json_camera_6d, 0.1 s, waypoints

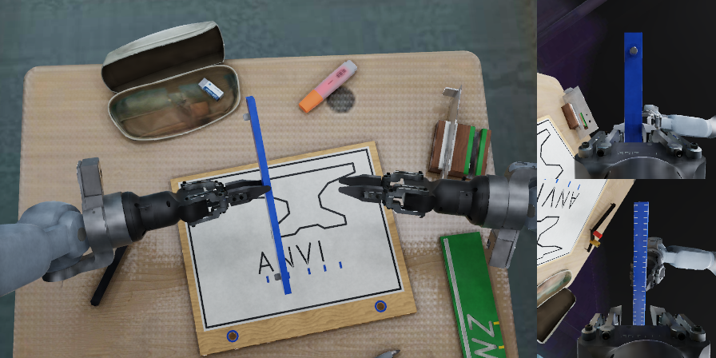R 110 9 1149, -99 -11 5, -9 30 -95, 39. L -10 11 1145, 97 -22 9, 15 27 -95, 24. Camera 1324, 0 -29 -96
{"right": {"position": [0.110, 0.009, 1.149], "rotation": [-0.089, 0.948, 0.307, -0.086, 0.300, -0.950], "gripper": 0.039}, "left": {"position": [-0.010, 0.011, 1.145], "rotation": [-0.184, -0.937, -0.297, 0.151, 0.272, -0.950], "gripper": 0.024}}

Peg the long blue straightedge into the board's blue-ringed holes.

{"right": {"position": [0.102, 0.014, 1.146], "rotation": [-0.085, 0.948, 0.308, -0.029, 0.306, -0.952], "gripper": 0.044}, "left": {"position": [0.003, 0.005, 1.141], "rotation": [-0.206, -0.929, -0.308, 0.105, 0.292, -0.951], "gripper": 0.012}}
